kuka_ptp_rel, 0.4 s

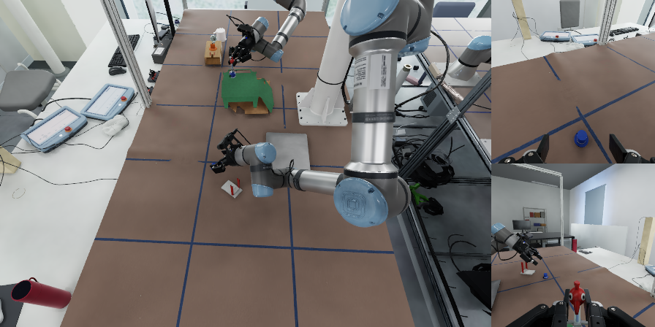R joints 31 -67 89 4 87 21, 492 -68 249, 50 84 -21, 86 -51 0, 24. L joints -40 -87 -89 -173 -87 -41, 533 448 105, 66 -36 -66, -48 -88 0, 88. Camera 378 1109 1013, 2 -58 -82, -100 -4 -1

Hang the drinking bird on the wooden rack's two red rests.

R: GRIP(0.0)
L: PTP_REL {A1 1.18, A2 11.08, A3 3.08, A4 -19.09, A5 -1.49, A6 4.19}
L: GRIP(87.7)
